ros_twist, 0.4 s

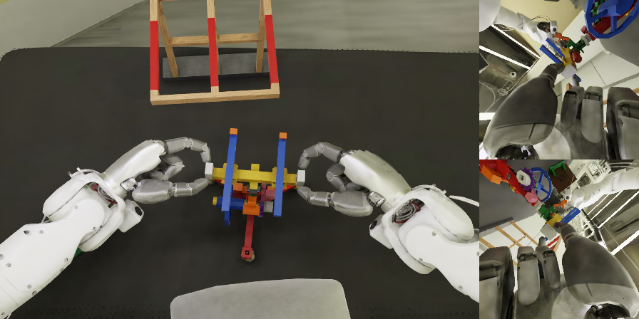R 404 -68 236, 4 87 -50, -100 6 2, 32, tips -50 -70 198, -47 -109 198, -28 -73 100, -8 -77 94, 10 -85 84. L 413 101 233, -7 -96 -25, 100 -6 -2, 28, tips -50 74 194, -48 110 192, -28 77 99, -7 79 94, 11 85 83. Camera 170 35 1015, 32 1 -95, 2 -100 0

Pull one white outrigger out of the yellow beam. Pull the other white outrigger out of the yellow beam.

right_twist: {linear: {x: 0.001, y: 0.013, z: -0.009}, angular: {x: 0.00, y: 0.00, z: 0.00}}
right_gripper: {position: 0.035}
right_thumb: {thumb_x: 0.000, thumb_y: 0.000, thumb_z: 0.000}
right_index: {index_x: 0.000, index_y: 0.000, index_z: 0.000}
right_middle: {middle_x: 0.000, middle_y: 0.000, middle_z: 0.000}
right_ring: {ring_x: 0.000, ring_y: 0.000, ring_z: 0.000}
right_little: {little_x: 0.000, little_y: 0.000, little_z: 0.000}
left_twist: {linear: {x: -0.001, y: -0.015, z: -0.004}, angular: {x: 0.00, y: 0.00, z: 0.00}}
left_gripper: {position: 0.031}
left_thumb: {thumb_x: 0.000, thumb_y: 0.000, thumb_z: 0.000}
left_index: {index_x: 0.000, index_y: 0.000, index_z: 0.000}
left_middle: {middle_x: 0.000, middle_y: 0.000, middle_z: 0.000}
left_ring: {ring_x: 0.000, ring_y: 0.000, ring_z: 0.000}
left_little: {little_x: 0.000, little_y: 0.000, little_z: 0.000}
